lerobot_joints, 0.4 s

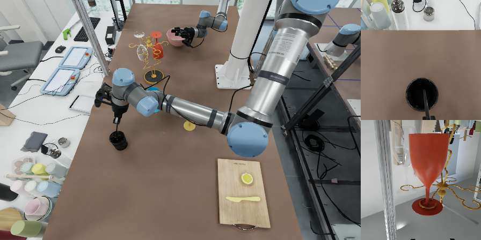R joints 15 -81 111 -149 312 -5, 450 -163 267, 74 59 33, -62 78 -1, 46. L joints -77 -108 -87 -112 -126 -34, 695 608 259, 33 0 -94, -1 -100 0, 7. Camera 375 1109 1021, 1 -56 -83, -100 -3 1
{"right_j1.pos": 15.5, "right_j2.pos": -81.1, "right_j3.pos": 111.1, "right_j4.pos": -149.5, "right_j5.pos": 312.0, "right_j6.pos": -4.9, "right_grip.pos": 52, "left_j1.pos": -77.2, "left_j2.pos": -108.5, "left_j3.pos": -86.9, "left_j4.pos": -111.6, "left_j5.pos": -125.6, "left_j6.pos": -33.6, "left_grip.pos": 7}

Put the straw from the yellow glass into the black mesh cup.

{"right_j1.pos": 15.5, "right_j2.pos": -81.1, "right_j3.pos": 111.1, "right_j4.pos": -149.5, "right_j5.pos": 312.0, "right_j6.pos": -4.9, "right_grip.pos": 52, "left_j1.pos": -74.7, "left_j2.pos": -108.4, "left_j3.pos": -83.0, "left_j4.pos": -116.8, "left_j5.pos": -124.2, "left_j6.pos": -35.8, "left_grip.pos": 0}
